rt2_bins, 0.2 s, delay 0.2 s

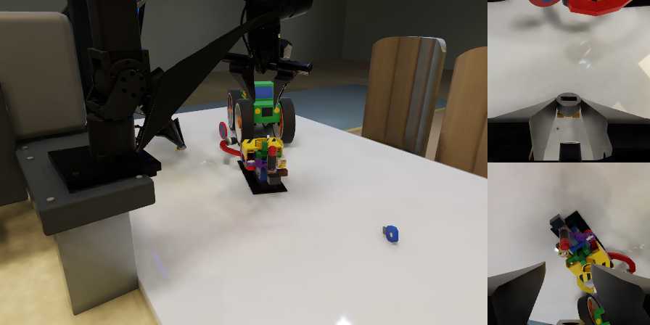R 302 -217 236, 22 21 -95, -46 88 9, 44. L 306 152 49, 42 -43 -80, -60 -79 12, 27. Camera -146 -737 383, 56 74 -37, 79 -61 0

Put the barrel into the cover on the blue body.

0 137 143 126 137 141 126 120 130 114 132 118 129 113 209
